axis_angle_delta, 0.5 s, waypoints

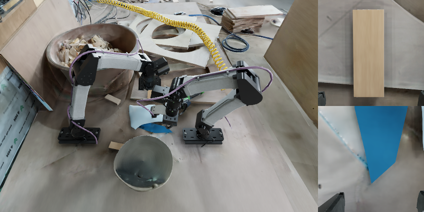R 38 -138 79, 0 10 -99, 99 -12 -1, 52. L 251 -41 103, 39 0 -92, 1 -100 0, 67. Camera -442 -95 793, 63 1 -77, 1 -100 0

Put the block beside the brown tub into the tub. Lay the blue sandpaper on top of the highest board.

right position: 0.5 1.3 -4.6; rotation: -1.00 0.05 -0.01 5.0; gripper: 5.1
left position: 2.4 0.2 -5.4; rotation: 0.50 0.86 -0.05 0.6; gripper: 6.8
